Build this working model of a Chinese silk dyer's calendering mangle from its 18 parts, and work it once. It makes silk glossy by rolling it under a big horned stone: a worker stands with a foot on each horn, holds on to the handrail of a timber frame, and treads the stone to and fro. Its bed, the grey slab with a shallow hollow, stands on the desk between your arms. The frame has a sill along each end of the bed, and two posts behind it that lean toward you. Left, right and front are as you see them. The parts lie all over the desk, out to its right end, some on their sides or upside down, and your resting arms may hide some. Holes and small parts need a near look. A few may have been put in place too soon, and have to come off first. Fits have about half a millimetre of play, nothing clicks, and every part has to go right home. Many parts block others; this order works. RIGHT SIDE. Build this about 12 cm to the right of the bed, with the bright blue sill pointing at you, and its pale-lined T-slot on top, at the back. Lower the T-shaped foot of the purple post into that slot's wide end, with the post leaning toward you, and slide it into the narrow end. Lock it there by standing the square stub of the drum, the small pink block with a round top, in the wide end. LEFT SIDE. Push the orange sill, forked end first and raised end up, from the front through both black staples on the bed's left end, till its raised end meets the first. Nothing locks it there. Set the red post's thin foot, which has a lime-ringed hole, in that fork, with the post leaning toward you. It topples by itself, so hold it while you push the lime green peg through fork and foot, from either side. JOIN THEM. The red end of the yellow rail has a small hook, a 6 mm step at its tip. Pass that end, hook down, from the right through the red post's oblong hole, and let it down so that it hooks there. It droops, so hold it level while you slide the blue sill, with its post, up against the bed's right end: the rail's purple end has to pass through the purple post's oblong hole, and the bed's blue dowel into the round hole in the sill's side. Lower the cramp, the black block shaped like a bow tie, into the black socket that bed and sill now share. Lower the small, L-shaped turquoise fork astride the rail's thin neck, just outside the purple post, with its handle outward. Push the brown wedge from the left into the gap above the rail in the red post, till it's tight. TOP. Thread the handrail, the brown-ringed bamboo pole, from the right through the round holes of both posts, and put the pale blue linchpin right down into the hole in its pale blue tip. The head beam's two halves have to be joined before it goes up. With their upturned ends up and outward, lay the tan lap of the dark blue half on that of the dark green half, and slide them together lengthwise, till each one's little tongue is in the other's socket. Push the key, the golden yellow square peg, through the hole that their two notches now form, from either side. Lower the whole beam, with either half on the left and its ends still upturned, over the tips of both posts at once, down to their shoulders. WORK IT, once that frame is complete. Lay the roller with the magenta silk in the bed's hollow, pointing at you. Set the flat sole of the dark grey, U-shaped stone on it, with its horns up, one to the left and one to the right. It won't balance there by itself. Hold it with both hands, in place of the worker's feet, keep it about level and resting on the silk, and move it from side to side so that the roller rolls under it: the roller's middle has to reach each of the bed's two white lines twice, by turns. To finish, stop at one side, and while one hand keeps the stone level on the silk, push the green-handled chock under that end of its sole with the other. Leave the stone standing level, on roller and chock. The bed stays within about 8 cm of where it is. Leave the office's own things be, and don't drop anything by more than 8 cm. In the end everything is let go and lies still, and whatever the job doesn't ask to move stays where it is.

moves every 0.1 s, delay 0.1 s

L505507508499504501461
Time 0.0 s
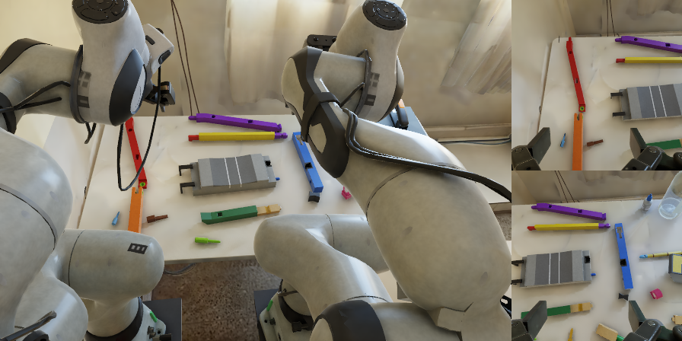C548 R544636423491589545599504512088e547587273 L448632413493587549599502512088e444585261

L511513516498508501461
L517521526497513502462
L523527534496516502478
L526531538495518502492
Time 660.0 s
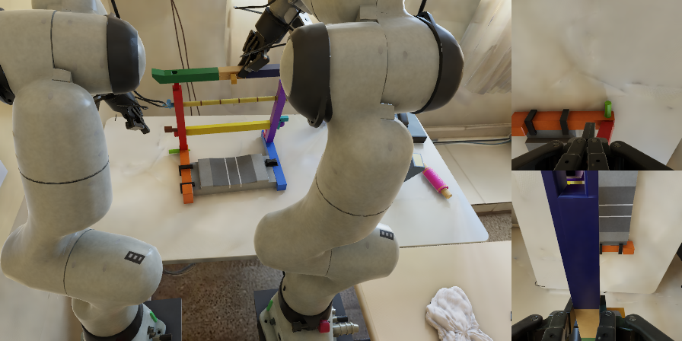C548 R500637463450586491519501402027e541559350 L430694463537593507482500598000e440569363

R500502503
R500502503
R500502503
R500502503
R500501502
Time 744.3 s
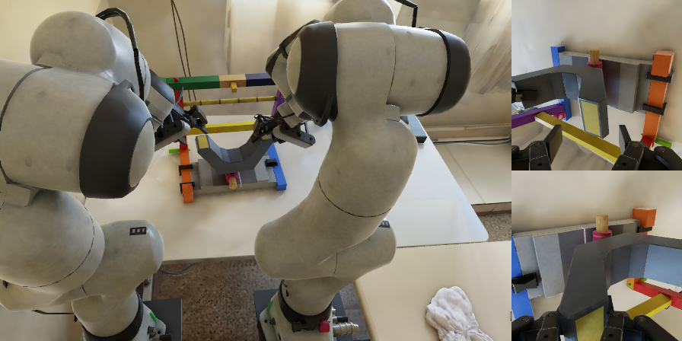C548 R516689452447583516416449483040e543559350 L473674438544583535416552483066e454559315

hold
hold
hold
hold
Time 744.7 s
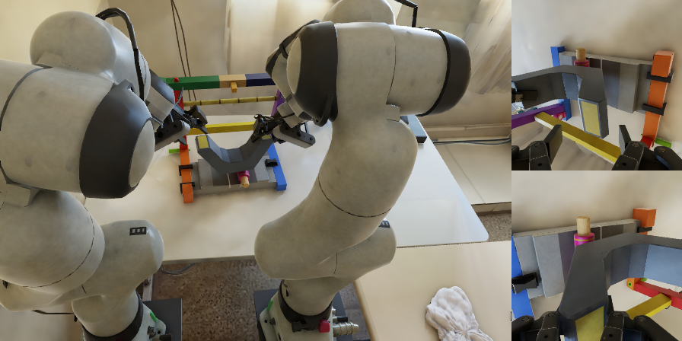C548 R516689452447583516416449483040e543559350 L473674438544583535416552483066e454559315

hold
hold
hold
hold
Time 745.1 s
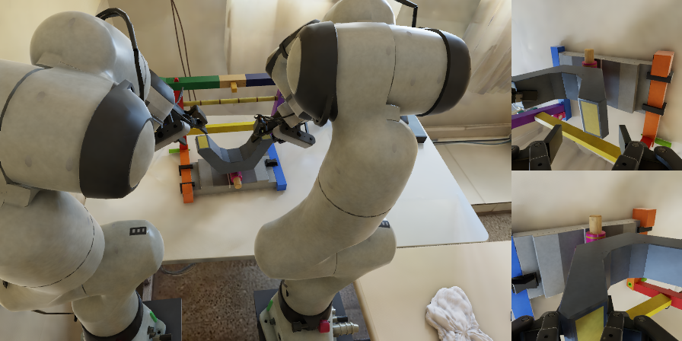C548 R516689452447583516416449483040e543559350 L473674438544583535416552483066e454559315

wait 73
R502501500 L507507503
R504502501501501501490 L513513506
R507503502502502502490 L520523511
R509503503503503503490 L523531515
R510504504504503503490 L524534516
R510505504503503502490 L522534518
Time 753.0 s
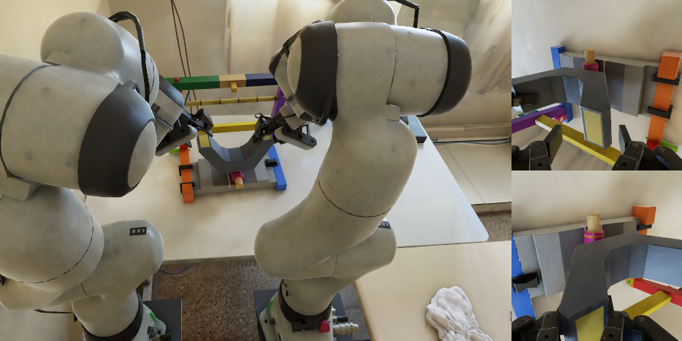C548 R517689452445581518417447484040e543559350 L477677438543583536416551484066e454559318

R510506504503502502490 L519530520
R509507504502502501490 L515526520
R507507504 L512521518
R506508503 L511519516
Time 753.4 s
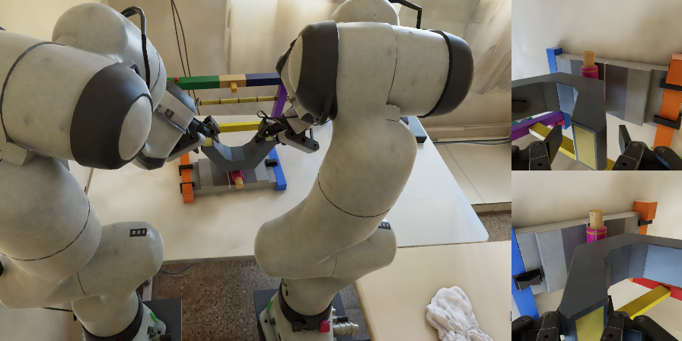C548 R519689453443579522418445484040e544559350 L481684440543583535415551484066e452559327

R505509503 L510517514
R504510503 L510516513
R505511503 L510516513
R505512504 L510517513
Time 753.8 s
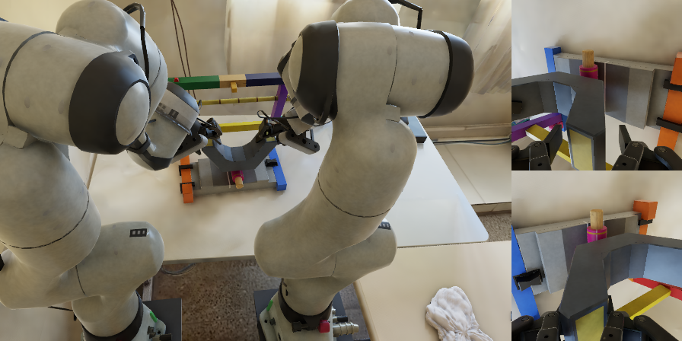C548 R519690452443579523418445484040e544559350 L482687442544583535416551484066e450559331

R505512504 L510516512
R505511504 L509514511
R505510505 L507512511
R505509505 L506510510
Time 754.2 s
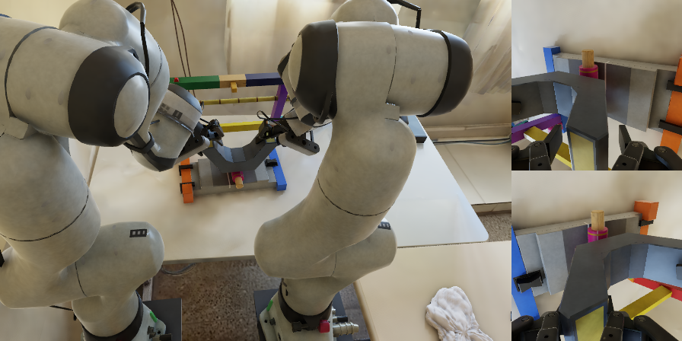C548 R519690452443579523418445483040e544559350 L483689442544583535416551484066e450559335

R505508505 L506509509
R505508505 L505509507
R504508505 L504509505
R502506505 L501507503
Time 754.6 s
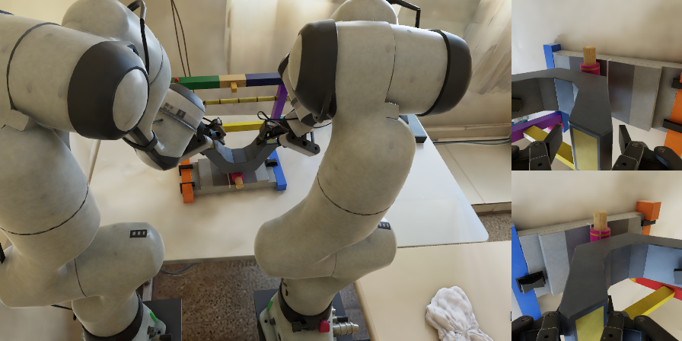C548 R520691452443579523418445484040e544559351 L485690444544583535416552484066e449560337

R500503504 L500503501
R499504503
R499504502 L498497499
R500504501 L499497498
